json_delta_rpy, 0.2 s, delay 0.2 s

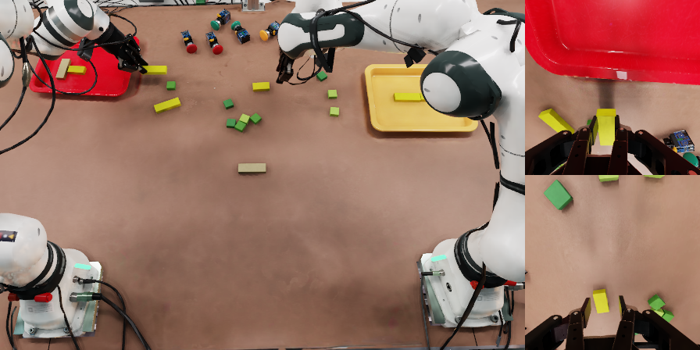R 587 -76 85, 0 27 -96, -100 6 2, 44. L 650 370 65, -1 -43 -90, 100 -1 0, 27. Camera -179 -14 1016, 41 0 -91, -2 -100 -1

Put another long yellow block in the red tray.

{"right": {"position": {"x": 1.2, "y": 8.4, "z": 0.7}, "rotation": {"roll": -0.1, "pitch": -0.2, "yaw": -0.3}}, "left": {"position": {"x": 6.3, "y": 27.8, "z": 0.4}, "rotation": {"roll": 0.2, "pitch": 0.0, "yaw": -0.1}, "grip": 0.00}}
